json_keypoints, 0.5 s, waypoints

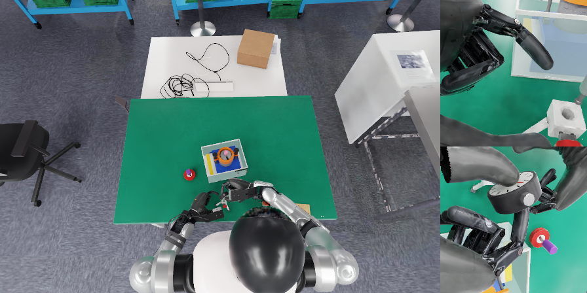R 291 46 205, -47 72 -50, 85 53 -3, 16, tips 35 137 98, 44 130 142, 30 99 79, 7 105 80, -18 110 73. L 283 78 123, 4 -71 -71, -100 -6 0, 61, tips 88 -109 118, 93 -147 139, 48 -91 76, 27 -99 79, 11 -103 74. Camera 51 53 1287, 42 0 -91, -4 -100 -2
{"right": {"points": [347.6, -40.7, 265.8, 275.6, 36.3, 205.7, 306.3, 55.6, 204.7], "thumb": [35.1, 137.2, 97.7], "index": [44.0, 130.3, 141.9], "middle": [29.9, 99.1, 79.4], "ring": [6.7, 105.3, 80.1], "little": [-18.3, 110.3, 73.1]}, "left": {"points": [278.3, 163.0, 207.8, 242.2, 76.0, 123.0, 323.5, 80.6, 122.7], "thumb": [88.0, -108.6, 118.4], "index": [93.2, -147.4, 139.2], "middle": [47.6, -91.2, 75.6], "ring": [27.3, -98.9, 79.3], "little": [11.0, -103.4, 74.3]}}

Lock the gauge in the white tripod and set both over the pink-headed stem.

{"right": {"points": [346.1, -40.8, 260.0, 280.9, 41.3, 200.8, 298.1, 52.0, 200.1], "thumb": [35.1, 137.2, 97.8], "index": [44.1, 131.2, 142.3]}, "left": {"points": [268.0, 157.1, 193.5, 235.3, 67.7, 108.5, 321.5, 77.9, 109.0], "thumb": [87.8, -109.2, 118.0], "index": [93.1, -146.9, 139.1]}}
